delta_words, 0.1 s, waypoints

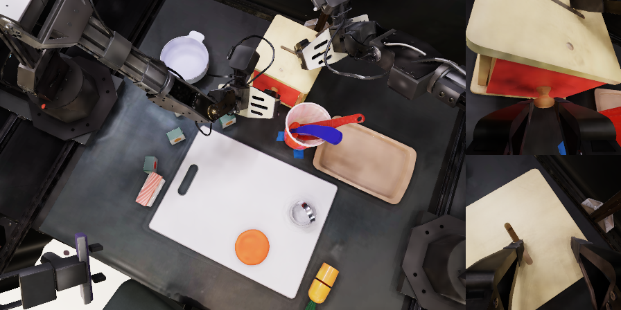R 166 594 395, -35 76 55, 85 1 53, 53. L 92 668 299, 66 60 44, 75 -49 -45, 21. Camera 717, 0 97 23, 100 0 0

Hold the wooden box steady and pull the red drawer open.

R down 5 near 1 tipaway 0 L left 17 up 7 near 24 ccw 1 close 12
